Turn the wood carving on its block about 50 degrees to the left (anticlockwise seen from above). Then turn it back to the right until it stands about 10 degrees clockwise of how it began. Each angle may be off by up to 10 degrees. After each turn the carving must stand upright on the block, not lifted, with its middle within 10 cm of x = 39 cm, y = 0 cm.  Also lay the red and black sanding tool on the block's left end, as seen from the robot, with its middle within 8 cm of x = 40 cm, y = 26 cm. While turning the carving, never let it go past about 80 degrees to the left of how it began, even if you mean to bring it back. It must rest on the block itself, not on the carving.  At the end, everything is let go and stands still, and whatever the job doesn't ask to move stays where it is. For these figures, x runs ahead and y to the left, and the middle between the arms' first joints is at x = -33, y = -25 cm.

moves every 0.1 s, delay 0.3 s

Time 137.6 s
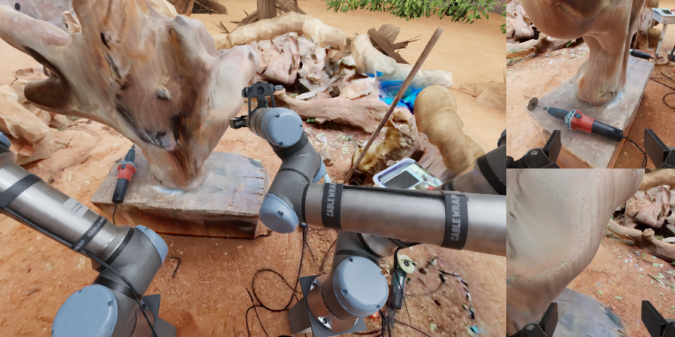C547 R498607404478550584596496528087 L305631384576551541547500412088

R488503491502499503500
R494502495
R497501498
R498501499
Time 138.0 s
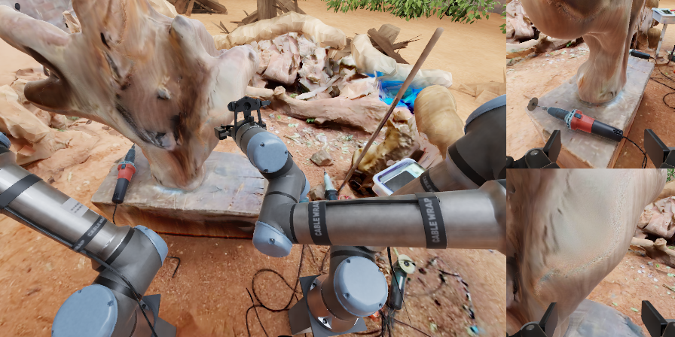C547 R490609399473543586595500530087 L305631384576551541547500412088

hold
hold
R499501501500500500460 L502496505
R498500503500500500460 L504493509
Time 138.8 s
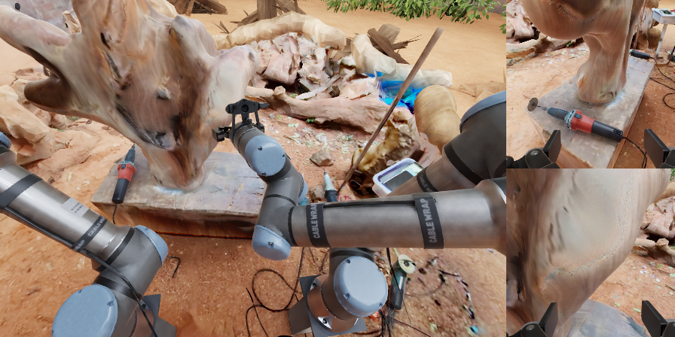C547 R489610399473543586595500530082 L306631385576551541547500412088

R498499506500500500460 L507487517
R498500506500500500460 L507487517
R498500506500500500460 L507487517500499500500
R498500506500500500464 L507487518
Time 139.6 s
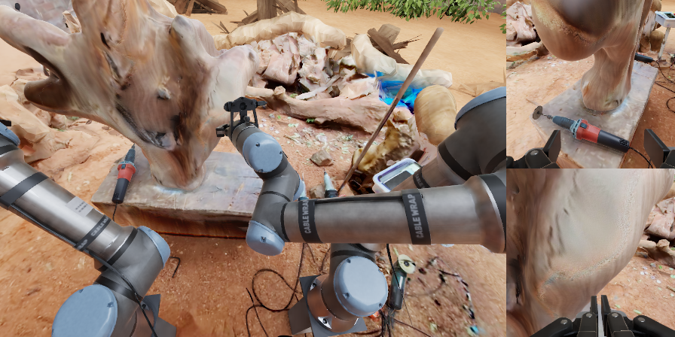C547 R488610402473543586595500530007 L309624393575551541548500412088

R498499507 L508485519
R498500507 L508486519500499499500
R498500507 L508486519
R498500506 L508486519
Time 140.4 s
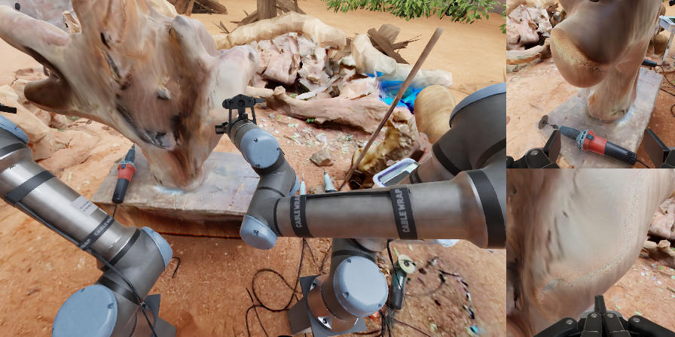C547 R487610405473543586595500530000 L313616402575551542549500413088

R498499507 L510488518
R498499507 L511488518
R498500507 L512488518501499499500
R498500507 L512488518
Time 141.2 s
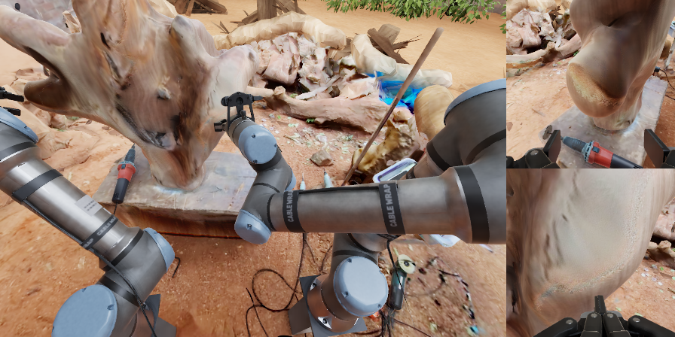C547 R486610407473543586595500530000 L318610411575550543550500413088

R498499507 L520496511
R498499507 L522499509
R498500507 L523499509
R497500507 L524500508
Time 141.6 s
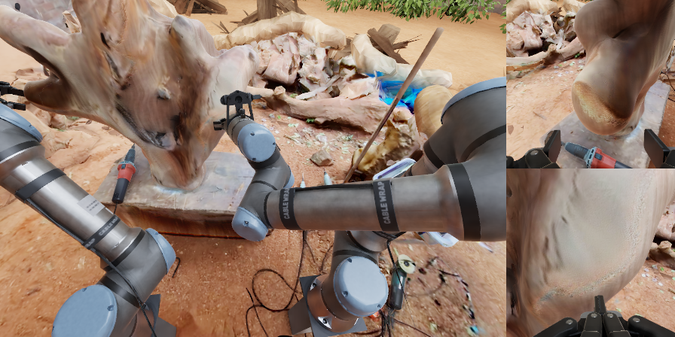C547 R485610409473543586595500530000 L322608414575550543550500413088

R498500506 L520500507
R498499506 L514500504500500500491
R498499506 L509500501500500500491
R498499506 L504500499500500500491
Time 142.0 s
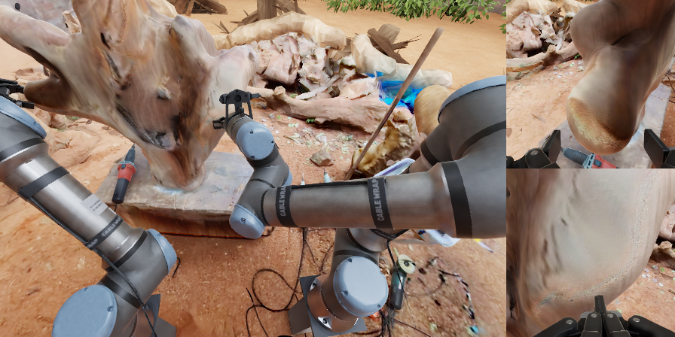C547 R484610410473543586595500530000 L327608416575550543550500413088

R498499506 L502500498
R499499507 L501500496
R500499507500499500500 L501500495
R501499507 L501500492500499500500
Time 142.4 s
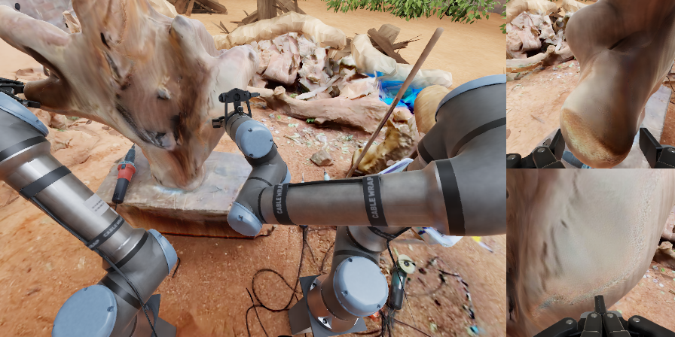C547 R484610412473543586595500530000 L329608416575550543550500413079

R502499507500498500500 L501500490
R502499507500498501500 L502499487500497500500
R503499508500497501500 L502499485500497500500
R503499509500497501500 L503499482500496500500
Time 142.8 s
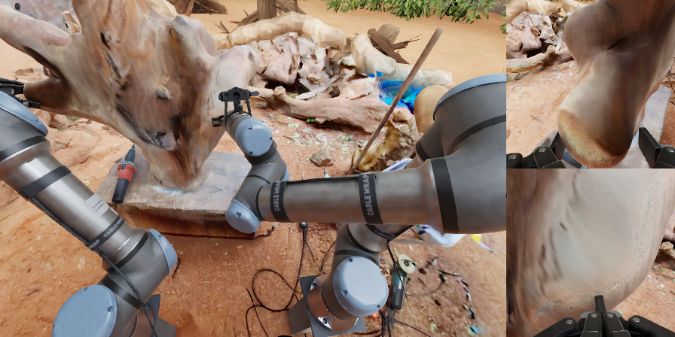C547 R483610413472543586595500531000 L329608415575550543550500413079

R504499510500496500500 L504499480500496500500
R504499511500496500500 L505499478500495500500
R504499512501496500500 L506500477500495500500
R504499512501495500500 L507500477500495500500
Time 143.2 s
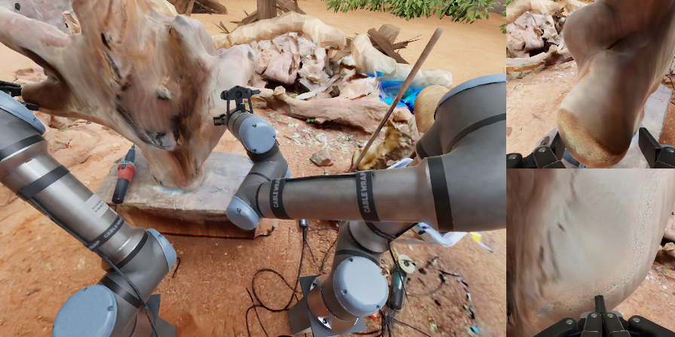C547 R484610415470543585594500533000 L329608411574550546553500415079

R504499513501495500500 L508500476500495500500
R504499513500495500500 L508500476499495499500
R504499513500496500500 L509499477499495499500
R504499513500496500500 L509499477499495499500
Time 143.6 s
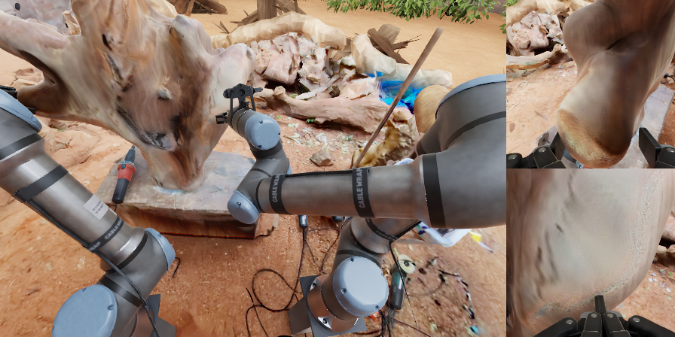C547 R485610418467543584593500537000 L330608406571550549556501417079

R503499513500496500500 L510500477499495499500
R503498513500495500500 L510500477500495500500
R503498513500495500500 L510500477500495500500
R503498513500495500500 L511500477500495500500
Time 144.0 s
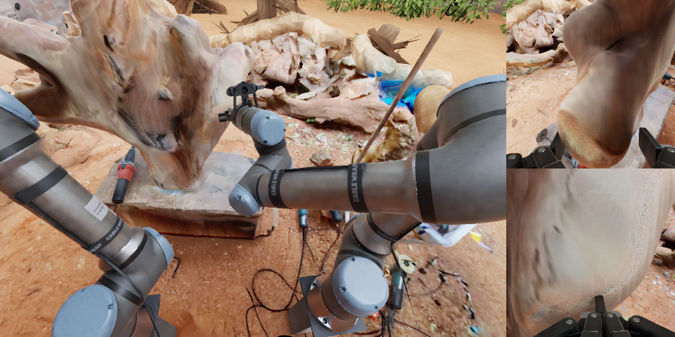C547 R486610421464543583592500540000 L332607400569550552560500420080

R503499513500496500500 L511500477500495500500
R503499513500496500500 L512500477500495499500
R502499513500496500500 L512500477500496499500
R502499513500495500500 L512500478500495499500
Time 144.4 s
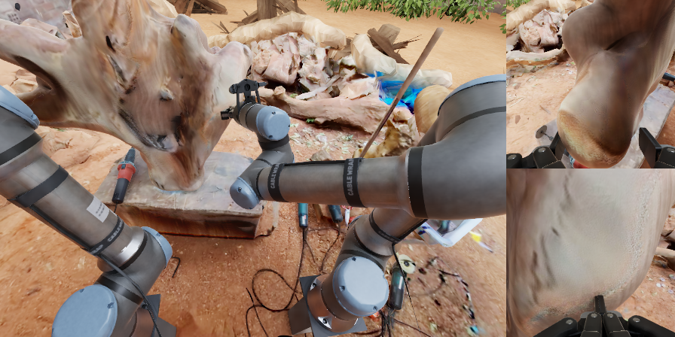C547 R486609424460543581590500544000 L333607395566550555564501423080

R501499513500495500500 L512499478500495500500
R500500500500500500500 L500500500500500500500
R500500500 L500500500500500500500
R500500498 L496500509
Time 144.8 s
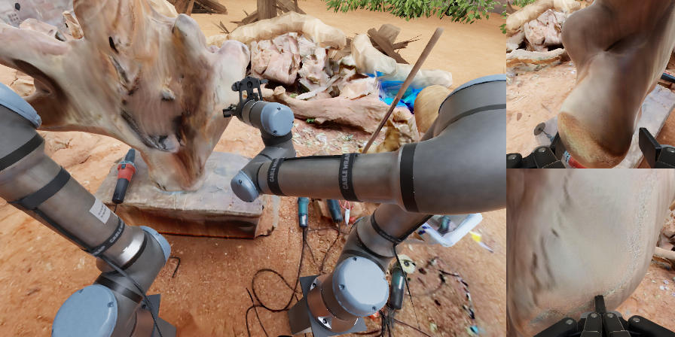C547 R486609426458543580588500547000 L336607390564550558567500426079

R500500498 L496500508
L496501506
L497501505
L498501504
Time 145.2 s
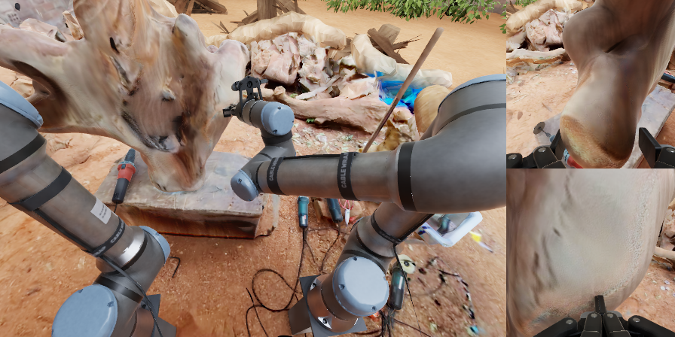C547 R486610426458543580589500546000 L336607389564550558567500426079

L499501503
L499501502
L499501502
R500501496 L499502501
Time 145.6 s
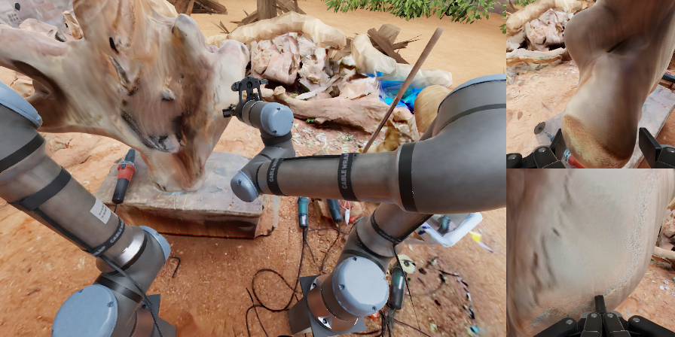C547 R487609426458543580589500546000 L336607390564550558567500426079

R499502493500499500500 L499503499500502500500
R499502494 L499503497
R499501497500498500500 L500503495500501500500
R500500501 L502502493
R500500503500497500500 L502501491500498500500
R501500506 L504501489
R501499508500497500500 L505500487500497500500
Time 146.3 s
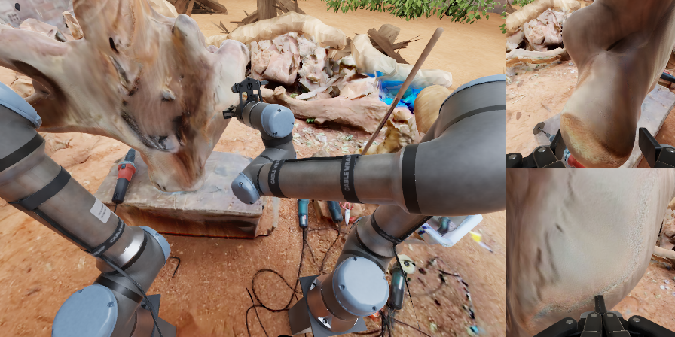C547 R486610425458543580588500547000 L336608389565550557566500425079

R500500510500497500500 L507500484500496499500
R500499512500496501500 L509500482500495499500
R500499513500496501500 L511500480500495499500
R500499514500496501500 L511500479500495500500
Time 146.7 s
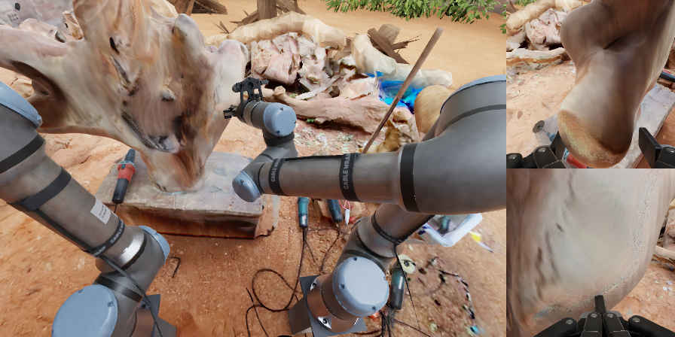C547 R487610426456543579587500549000 L337608387564550559568501426079

R500500514500495500500 L512500479500495500500
R500500514500495500500 L513500479500495500500
R500500514500495500500 L514500479500495500500
R500500514501495500500 L514500479500495499500
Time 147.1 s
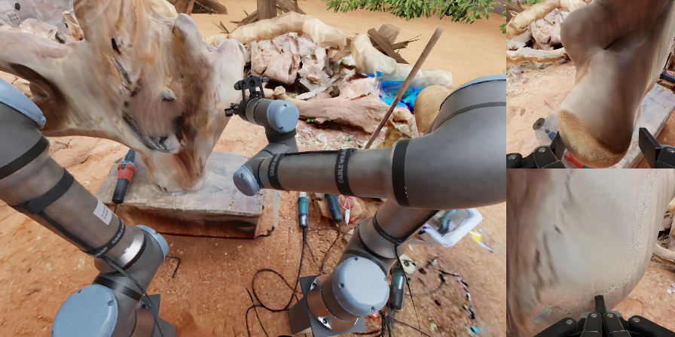C547 R487610429453543577585500552000 L339608382561550562571501429079

R499499514501496500500 L515500479500495499500
R499499515501496500500 L515501479499495499500
R499499515500496500500 L516501479499495499500
R498500515500495500500 L515500480500495500500
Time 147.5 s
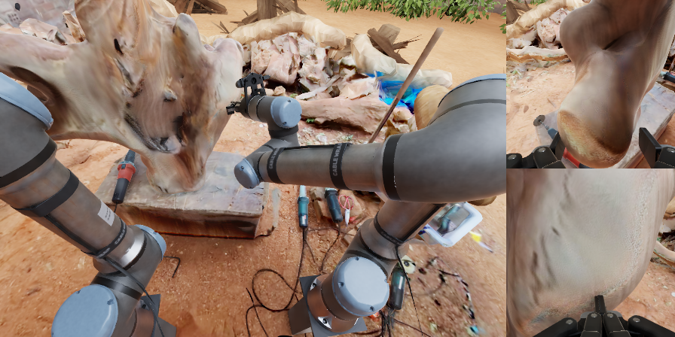C547 R487610432449543575583500556000 L342608376558550565574501433080

R498500514500495500500 L515500480500495500500
R498500514500495500500 L515500480500495500500
R498501514500495500500 L515500480500495500500
R498501514500495500500 L515500481500495500500
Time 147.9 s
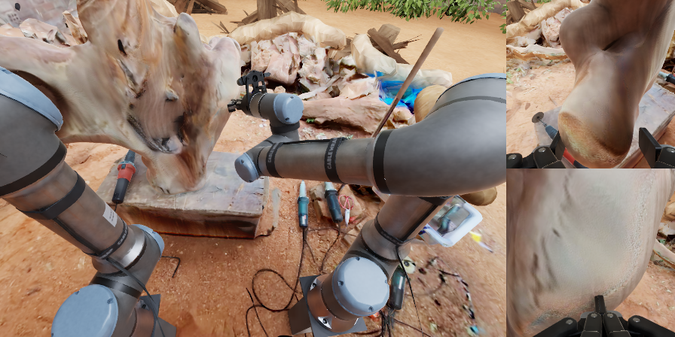C547 R486609435447543573581500559000 L345608372555550567577500436079

R497501514500495500500 L515500481500495499500
R497501514500495500500 L516500481500495499500
R500500500500500500500 L500500500500500500500
L500500500500500500500
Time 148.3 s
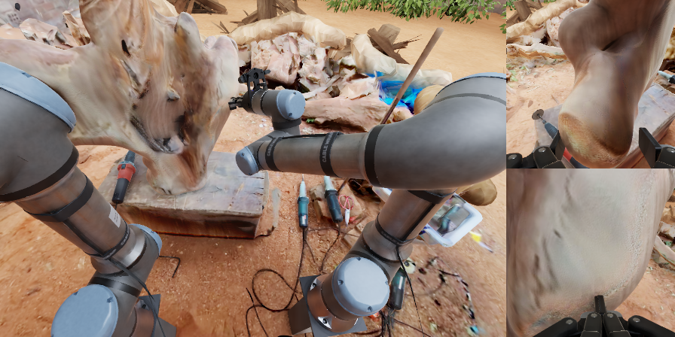C547 R486609438444542571579500562000 L348607367552550569580501439079

R501500498 L497500503
R501501497 L497500503
R500500498 L498500501
hold
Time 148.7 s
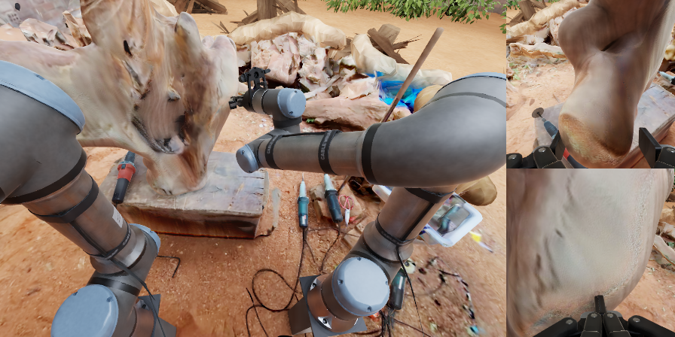C547 R486609438444543571578500562000 L349607366551550570580500440079

hold
hold
hold
R500500502 L500501500
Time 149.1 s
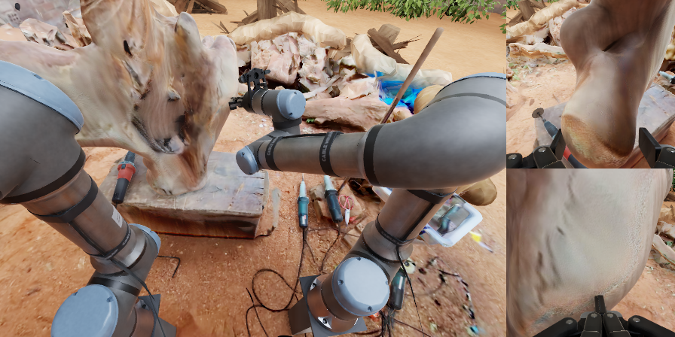C547 R486609438444543571579500562000 L349607366551550570580501440079

R501501503 L501501498499501499500
R501501504 L502501497
R501502505500499500500 L503501495
R500501506 L505500494500499500500
R500501507500498500500 L506500492
R499501508 L508500490500497500500
R499501509500497500500 L510500488
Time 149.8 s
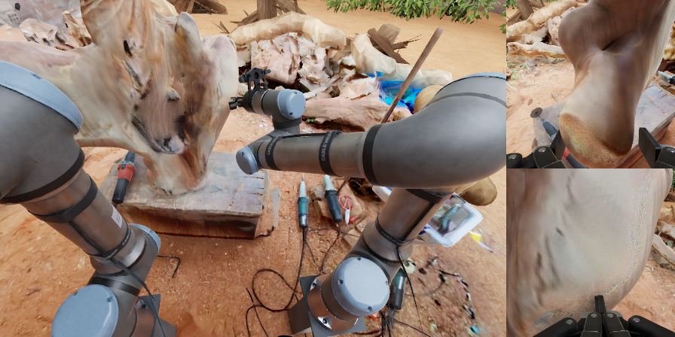C547 R486609438444542571579500562000 L349608366552550569580500440079

R498501510500496500500 L512500486500496500500
R498501512500496500500 L515500484500496500500
R498501513500495500500 L516500483500495499500
R498501514500496500500 L517500482500495499500
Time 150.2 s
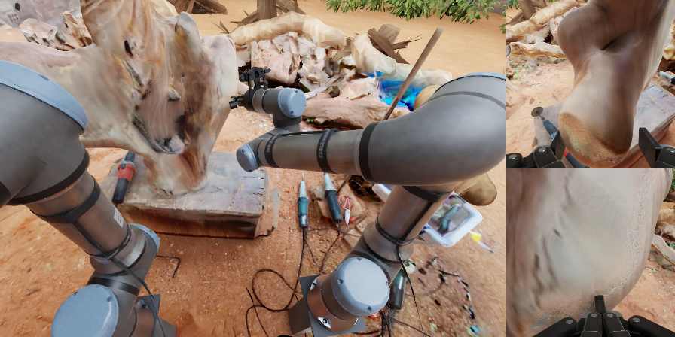C547 R486609440442542570577500563000 L351608363550550570581500442079

R497501514500495500500 L518500482500495499500
R496501514500495499500 L519501482499495499500
R496501514500495499500 L519501482499495500500
R496502513499495499500 L519501482499495500500
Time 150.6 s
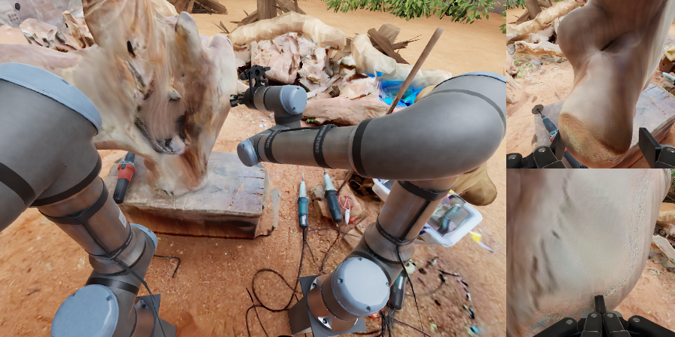C547 R485609443440542568575500566000 L354607359547550573584500445079

R496502513499495500500 L520501483500495500500
R496502513499495500500 L520501483500495499500
R495502514500495500500 L520501483500495499500
R495502514500495500500 L520501483500495499500
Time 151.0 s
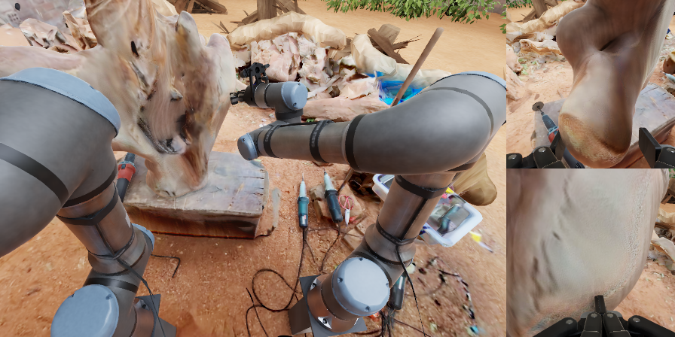C547 R484609446437542565572500569000 L358607355544550574586500449079

R495502514500495500500 L520500484500495499500
R494502513500495500500 L521500484500495500500
R500500500500500500500 L500500500500500500500
R500500500 L500500500500500500500
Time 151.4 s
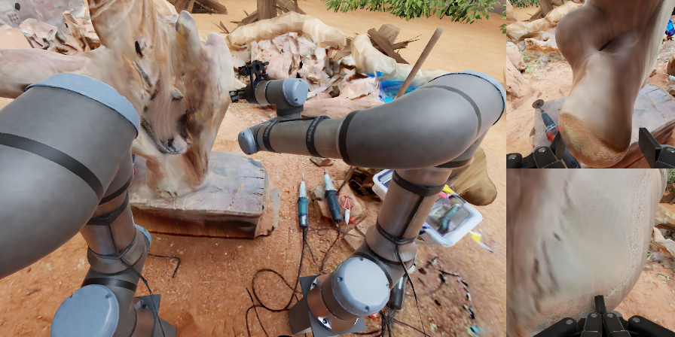C547 R483609449434542563569500572000 L363607351541550576588500453079

R501500498 L493500506
R501500498 L493500505
L494500504
L497500502
